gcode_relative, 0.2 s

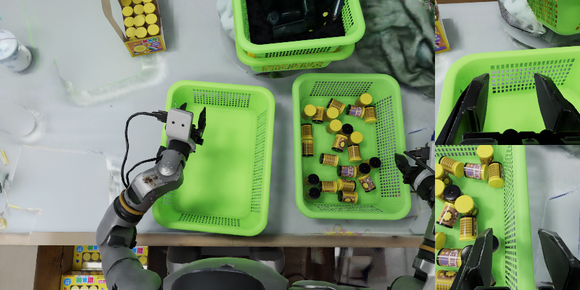R 269 -414 125, 66 -1 -75, -3 -100 -2, 41. L 376 68 146, 90 -24 -37, -24 -97 5, 40. Camera 144 5 875, 20 1 -98, 0 -100 -1

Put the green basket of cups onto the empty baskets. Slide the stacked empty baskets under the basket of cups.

T1 G91 G1 X0.0 Y0.0 Z0.0 A0.0 B0.0 C0.0 S40.8
T2 G91 G1 X-12.5 Y17.8 Z-3.3 A-1.6 B4.0 C0.7 S41.1
